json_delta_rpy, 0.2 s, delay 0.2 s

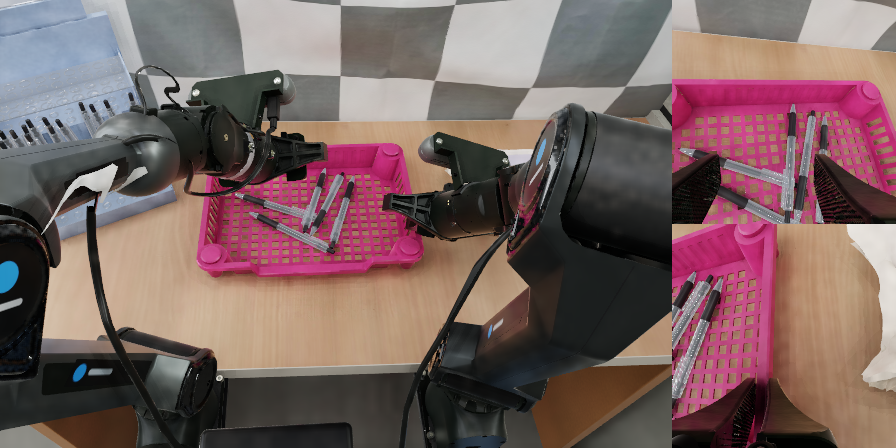R 239 -132 43, 50 34 -80, 4 -93 -37, 7. L 278 57 115, 61 -26 -75, -11 -96 24, 59. Camera -192 1 581, 62 -3 -78, -2 -100 2

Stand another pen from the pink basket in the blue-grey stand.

{"right": {"position": {"x": 0.0, "y": -0.3, "z": 0.0}, "grip": 0.01}, "left": {"position": {"x": 0.4, "y": 1.4, "z": -0.2}, "rotation": {"roll": 0.0, "pitch": -0.5, "yaw": 0.1}, "grip": 0.60}}
